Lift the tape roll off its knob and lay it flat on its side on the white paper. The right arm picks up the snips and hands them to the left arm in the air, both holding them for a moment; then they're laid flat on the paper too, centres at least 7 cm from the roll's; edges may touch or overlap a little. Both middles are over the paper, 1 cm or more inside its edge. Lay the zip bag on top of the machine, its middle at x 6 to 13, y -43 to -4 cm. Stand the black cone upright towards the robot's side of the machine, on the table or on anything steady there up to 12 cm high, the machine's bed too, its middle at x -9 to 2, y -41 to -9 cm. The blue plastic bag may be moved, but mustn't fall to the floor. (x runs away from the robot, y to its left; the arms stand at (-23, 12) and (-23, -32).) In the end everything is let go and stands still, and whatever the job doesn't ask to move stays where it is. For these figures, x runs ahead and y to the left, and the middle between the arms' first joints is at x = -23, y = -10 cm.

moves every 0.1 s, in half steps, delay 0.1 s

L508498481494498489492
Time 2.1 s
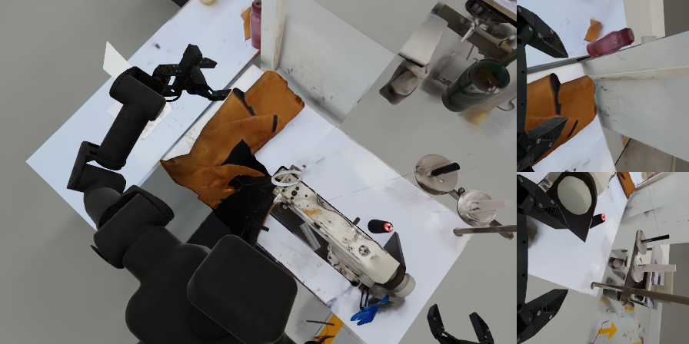C579 R646726199515559579598501481108e552695127 L476727377572558537547499412108e394699278

L516498462490496477492
L529500432480492465478
L537496413475488454481
L540496401468488452467
L541498395462490454475
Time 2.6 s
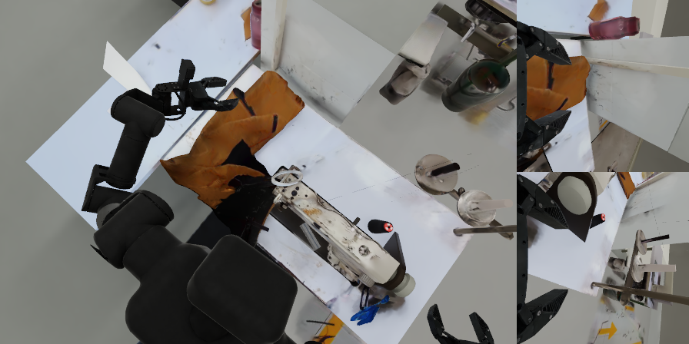C579 R646726199515559579598501481108e552695127 L485726359586538533547466419081e402709265

L543496396457494460460
L545498395450498465471
L546496399448506475466
L544496403447510483478e549518498
L542494417447516493487e519504538
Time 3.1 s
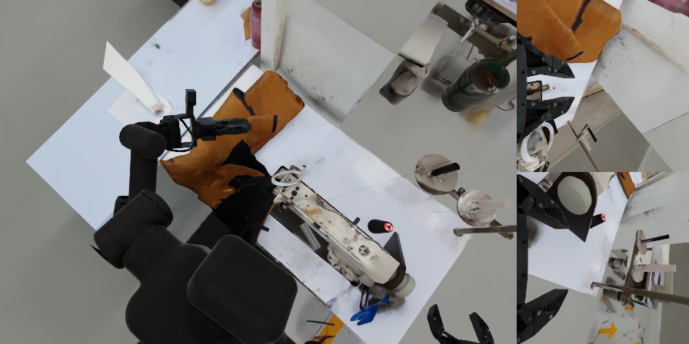C579 R646726199515559579598501481108e552695127 L498726330595526517531422445031e413717253

L535506425444524503495
L531506433446530512500
L531510423439538516500e396432618
L530514424437544523500e387400651
L521530426436548535500e417382670
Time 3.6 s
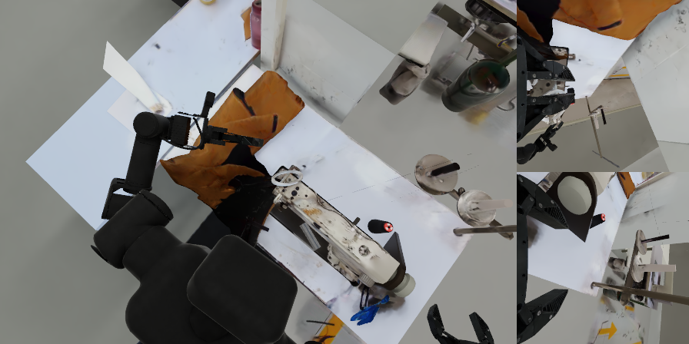C579 R646726199515559579598501481108e552695127 L507723315594530482525407475026e408709271

L517538437447548539500e478388668
L515532453460544533500
L516518468468538527500
L514512476474534522500
L511508484482526516500
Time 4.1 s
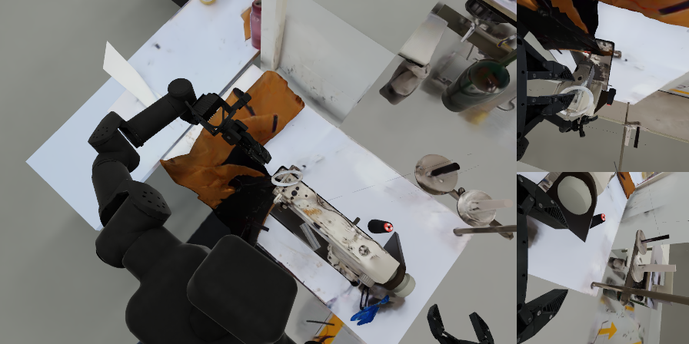C579 R646726199515559579598501481108e552695127 L510727302569536438545411498026e409690303

L510508490488518514500e556464550
L505506494495510509500e528472529
hold
hold
hold
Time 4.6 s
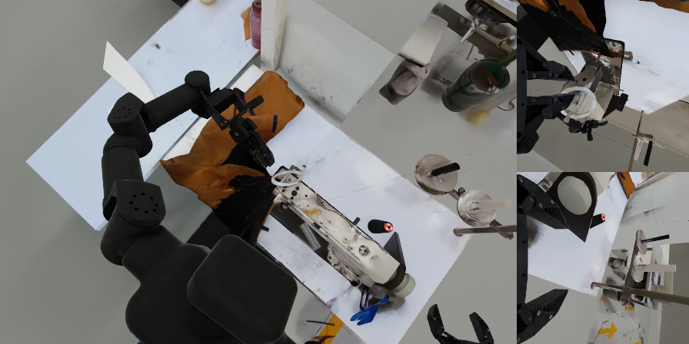C579 R646726199515559579598501481108e552695127 L511728300562536430550413499026e418685311

hold
L511506489
L521512478
L525510473
L521506478
L519504483e499490506
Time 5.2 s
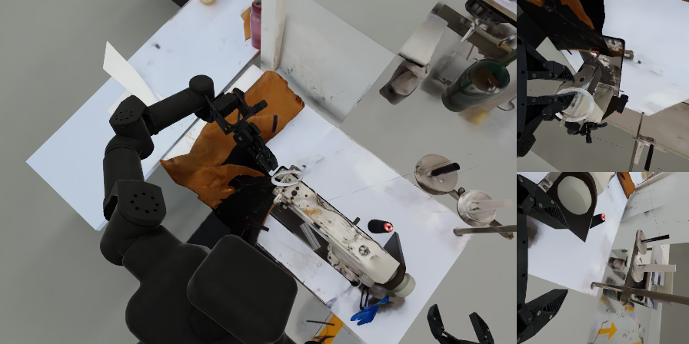C579 R646726199515559579598501481108e552695127 L515731297561537430550414499026e418686310

L516504485e497484510
L509506488
L509504488
L511504489
L512506486
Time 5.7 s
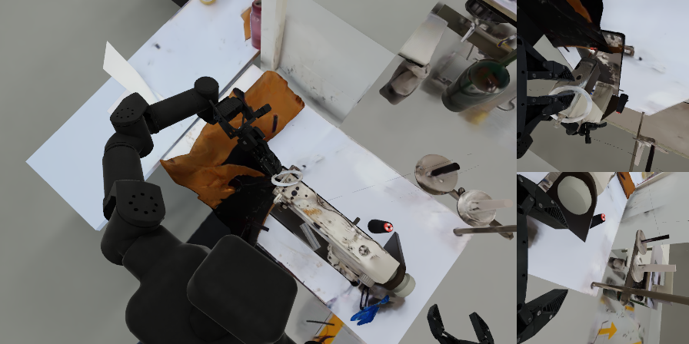C579 R646726199515559579598501481108e552695127 L518732294562537430550414499026e419685311

L507504489e499492506
L504500495499500498474e498490507
L500500500502500499474
L502500499502500499483
L502500499500500500489
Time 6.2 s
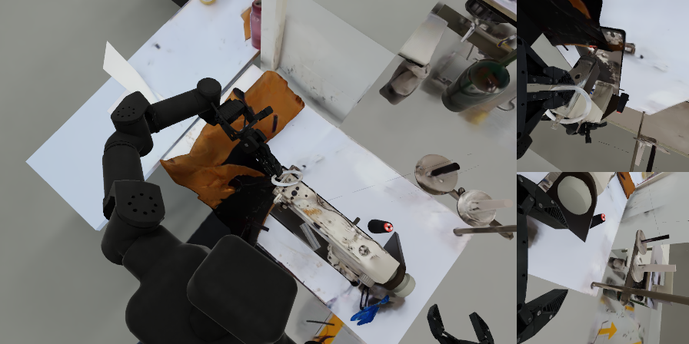C579 R646726199515559579598501481108e552695127 L519732293562536430549413499012e419684311

L502500499500500500489
L500502500500500500489
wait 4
L500476500
L500450500
L491440505503498500490
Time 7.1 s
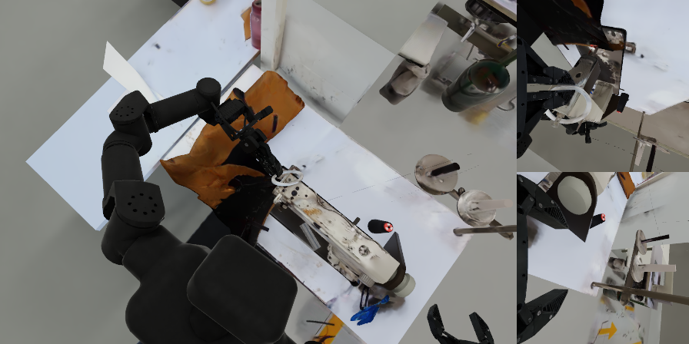C579 R646726199515559579598501481108e552695127 L519728293562536430550413499012e416682312

L482448509
L454476525508492504490
L434500539515486506490e427440493
L408516554520482510490e411424483
L392520560521480511490
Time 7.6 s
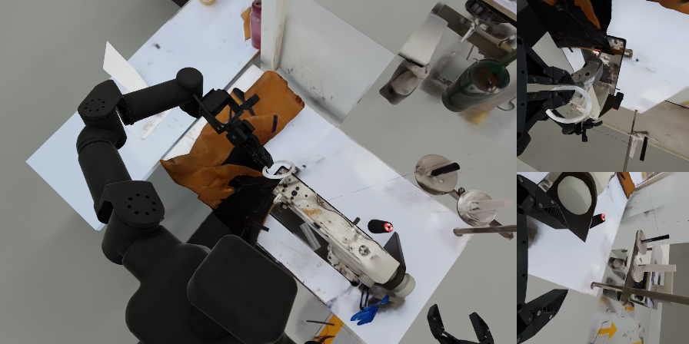C579 R646726199515559579598501481108e552695127 L506723301566546441554416495012e402668310

L388522564521476511490
L388520564521476511490
L388522561523478513490
L389522563521478514490
L387526560519480515490
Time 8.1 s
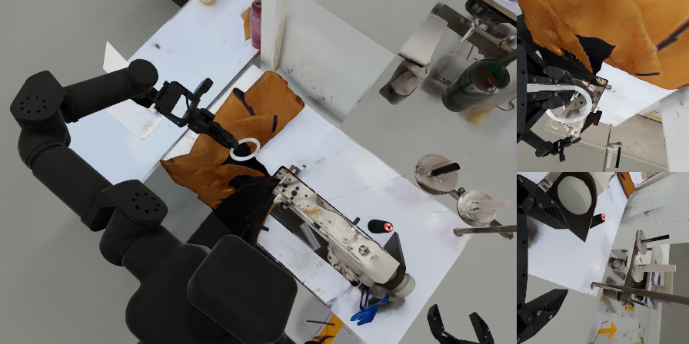C579 R646726199515559579598501481108e552695127 L478729320571562467563423491011e385647302

L385528561518478517490
L388528561516478518490
L388530561516478518490
L390530564516478518490e498450484
L386532565515476519490e503458490
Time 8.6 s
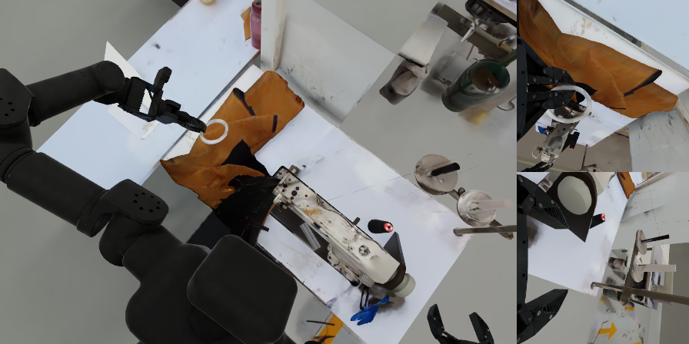C579 R646726199515559579598501481108e552695127 L450737337565576493576435492011e380633294

L385534564513478523490
L385534564512478521490
L389534566512476521490
L387534567511476524490
L390534567510476525490
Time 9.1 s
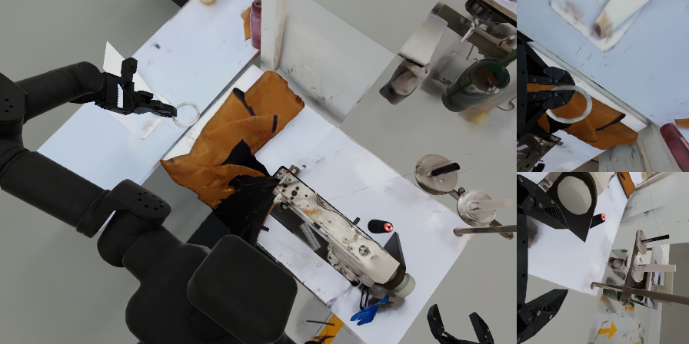C579 R646726199515559579598501481108e552695127 L421745355547587514588452502011e380629294

L390534567508476524490
L393536565510476523490
L390536567511476524490
L397544559507480519490
L401550559507482515490
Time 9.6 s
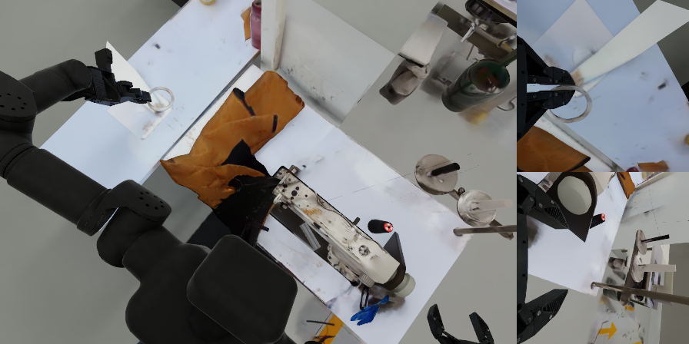C579 R646726199515559579598501481108e552695127 L393755372523593529594471517011e381637297

L424554546505490509490
L446554534501496504490
L464546523
L475534520
L482522516
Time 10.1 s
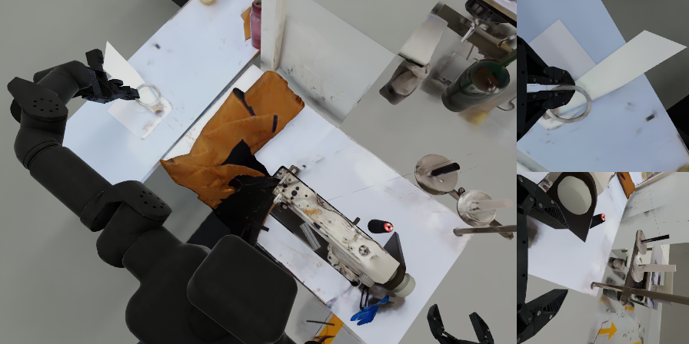C579 R646726199515559579598501481108e552695127 L378768380517594531595476521011e384652301

L490516513
L497506510
L502500506
L502496503
L504496502
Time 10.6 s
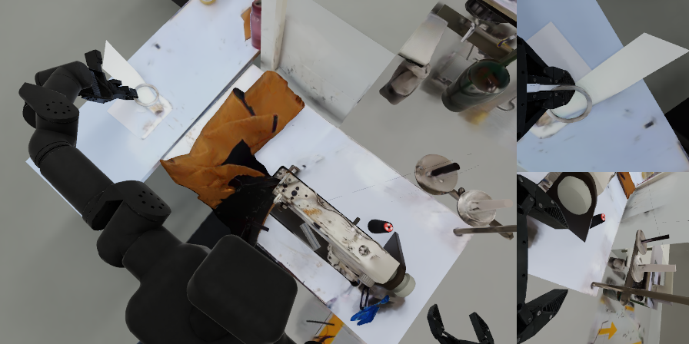C579 R646726199515559579598501481108e552695127 L377770381517593531595476521011e387658303

L504498502
L504498502
L504498502
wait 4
L500500500500500500515
L500500500500500500515
L500500500500500500513
L500500500500500500505
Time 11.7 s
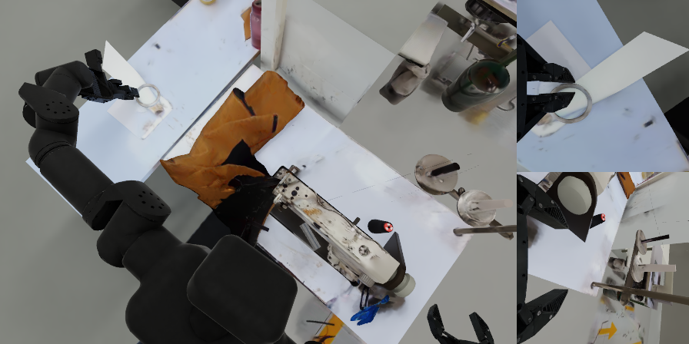C579 R646726199515559579598501481108e552695127 L377770381518593532594475522024e386658303

hold
hold
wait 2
L497482492
L493462488
L484446482
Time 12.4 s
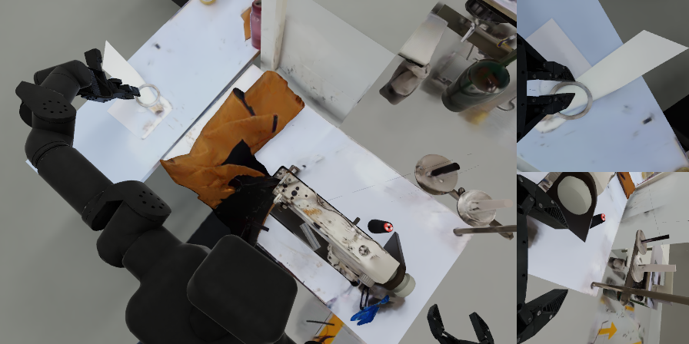C579 R646726199515559579598501481108e552695127 L377766381518593532594474522025e385654302

L487438483
L489448489
L492462493
L499484493
L498494497
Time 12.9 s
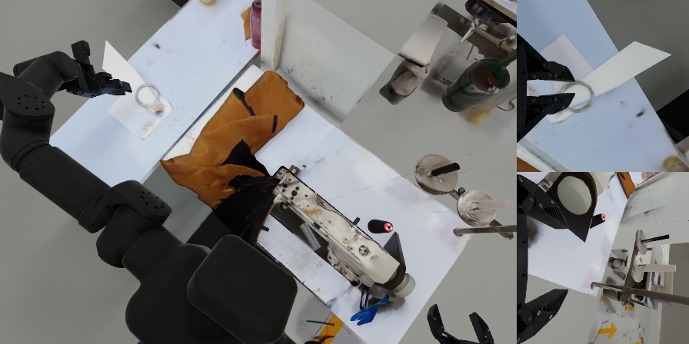C579 R646726199515559579598501481108e552695127 L376754379518593532594475521025e382643299

hold
L496502498
L496502498
L496502498
hold
hold
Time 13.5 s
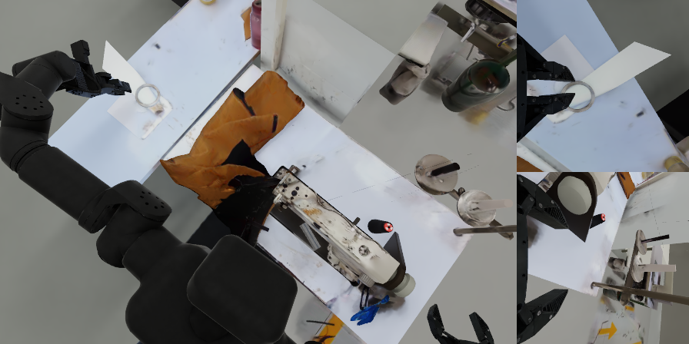C579 R646726199515559579598501481108e549695126 L376754378518593531594475521025e382642299

hold
R481508489496502501493
R463518478491504502493
R433532459484508505480
R411542447478512507483
R399548441476512508473
R396550441476512508480
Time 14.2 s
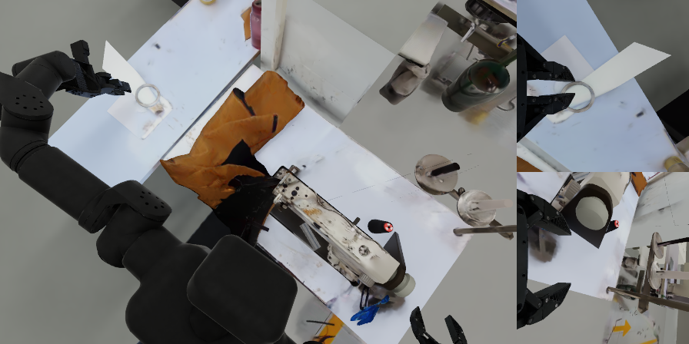C579 R629734190518571568596502473084e535694121 L376754379518593532594475522025e382642299

R398552440475512507484
R395554439475512507492
R395556442475512510500
R393558446476510511500
R406552454479508509500
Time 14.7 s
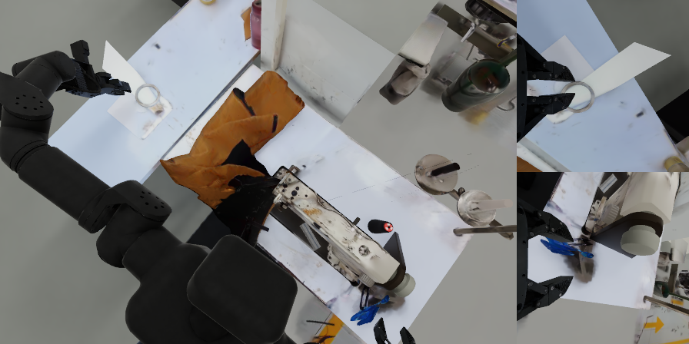C579 R604748175520585549593500462068e513688116 L376754379518593532594475522025e382642299

R417548458482508509500
R437534470486506505500e462454484
R453526478491504505500e478456482
R472514486494502505500
R489506496
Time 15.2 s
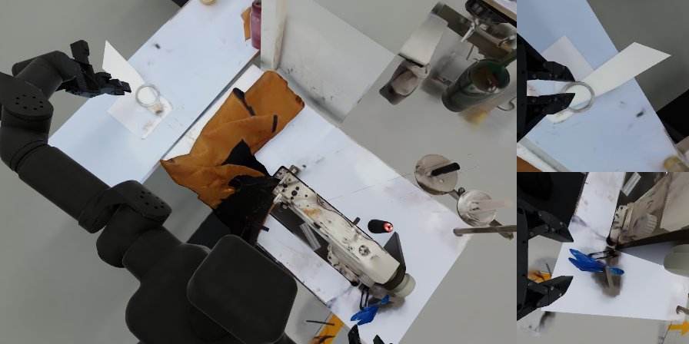C579 R590756168518591538590500457068e503680113 L376754379518593532594475522025e382642299

hold
hold
hold
R510522513500496500500
R517540522
R518542527500496500500
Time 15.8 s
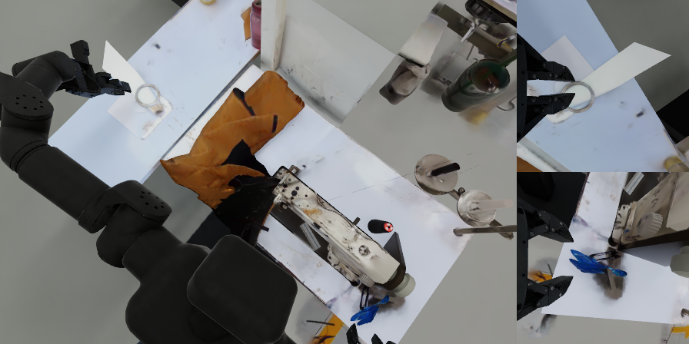C579 R592760170518591538591500459068e505680113 L376754379518593532594475522025e382642299

R511524517e528502494
R507520512e524496492
R505522506
R503524510
R504518512
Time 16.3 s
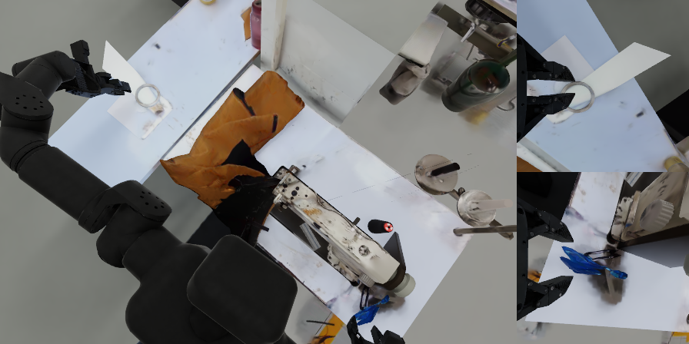C579 R593766173517591538591500459068e511682113 L376754379518593532594475522025e382642299

R505514509
R503512508
R503512508e514496495
R503512508e515494493
R502512503
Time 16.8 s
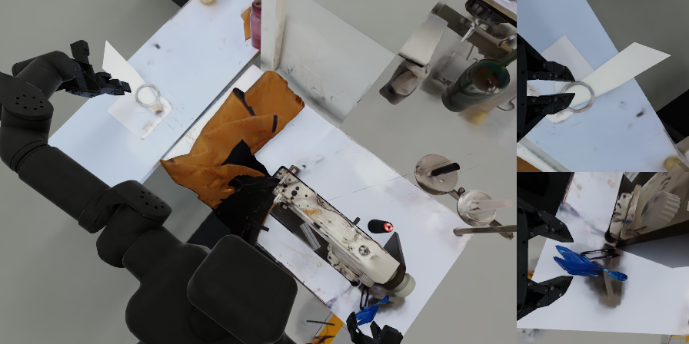C579 R595769175517591538591499460068e513683113 L376754379518593532594475522025e382642299

R500510503
R501504504502498499461
R501500502502498499461
R500500497500500500470
R500500497498500501483
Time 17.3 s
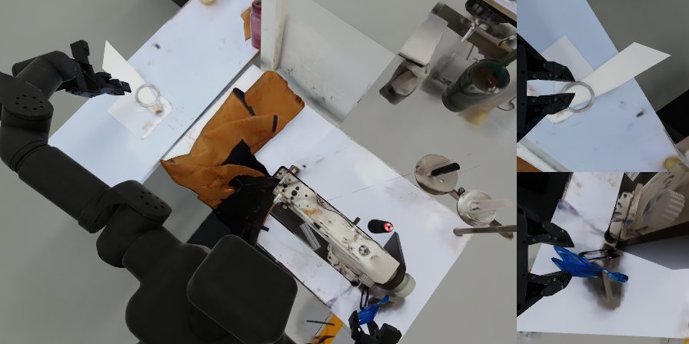C579 R595770175517590539592499460048e514683113 L376754379518593532594475522025e382642299

R500500497498500501483
R502500499500500500483
hold
hold
hold
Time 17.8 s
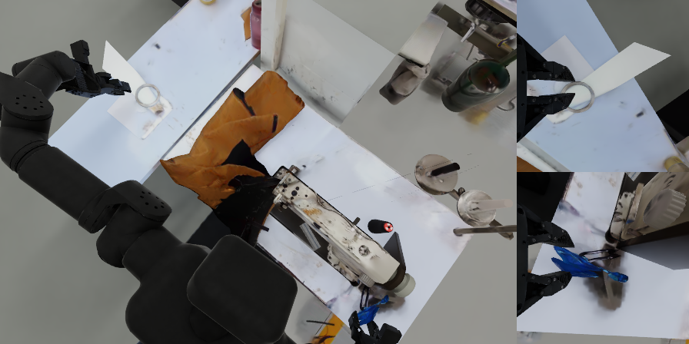C579 R594770175517591539592500461048e514683112 L376754379518593532594475522025e382642299

hold
R500482500
R500464500
R515462491
R531470478
R555482460
R571490451
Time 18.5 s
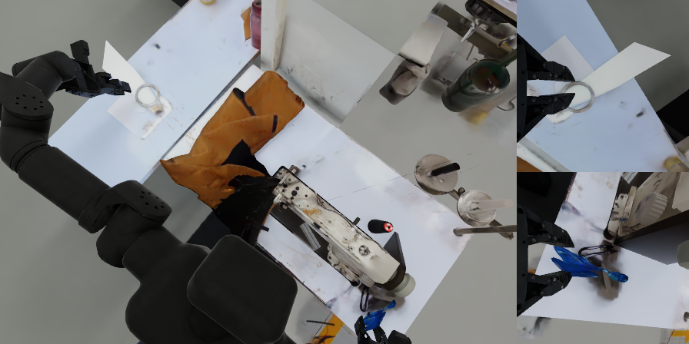C579 R600764171516591539592500460048e517681111 L376754379518593532594475522025e382642299

R567504453
R553512464
R528522484
R512528496
R502528503
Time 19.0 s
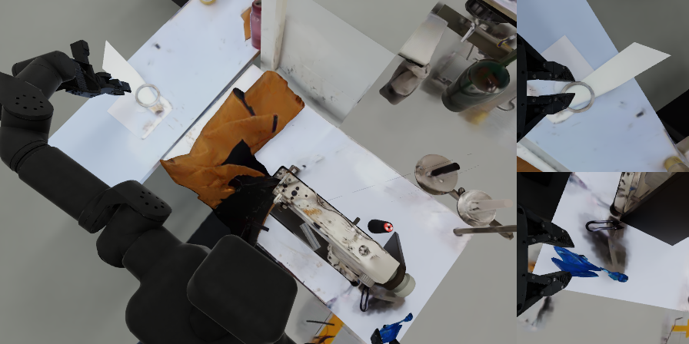C579 R611767163517591538592500460048e523682111 L376754379518593532594475522025e382642299

R500522503
R501510504500500500514
R499504506500500500513
R501500504500498500510
R501500504
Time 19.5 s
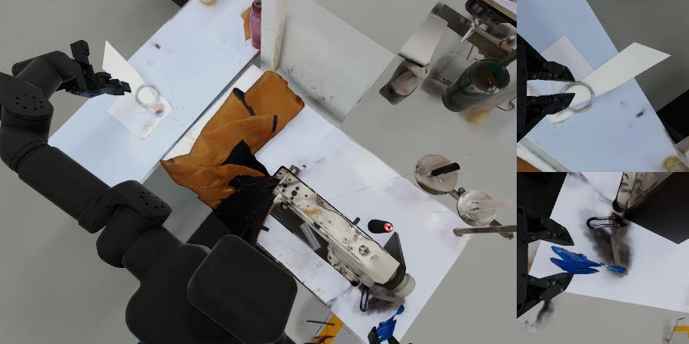C579 R611770163517591538591500460059e524683111 L376754379518593532594475521025e382642299

hold
hold
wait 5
R495478491
R491456482
R485444487502500499500
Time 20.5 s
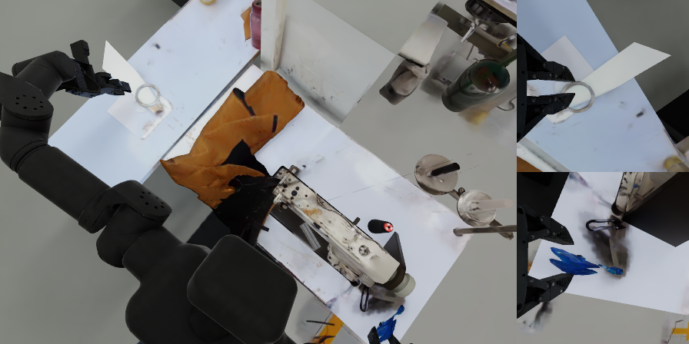C579 R610766162516591539592500461059e522681111 L376754379518593532594475521025e382642299

R479444499503498498500
R466452541509490495486
R456460574515484493487
R452480588516484495490
R452500582515486496500
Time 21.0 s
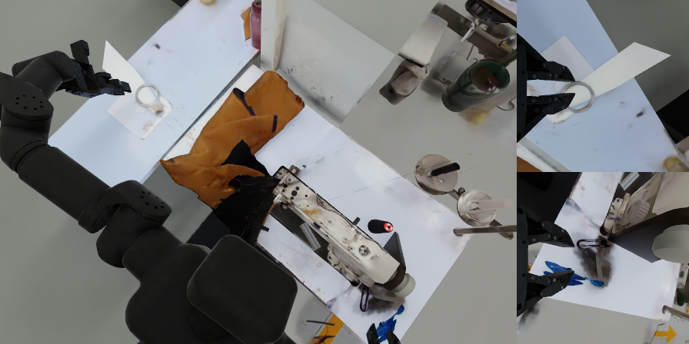C579 R602755175516586549595499470047e516678110 L376754379518593532594475521025e382642299

R465506565513488497500
R474508548509490498500
R487506523
R493502508
R502500499
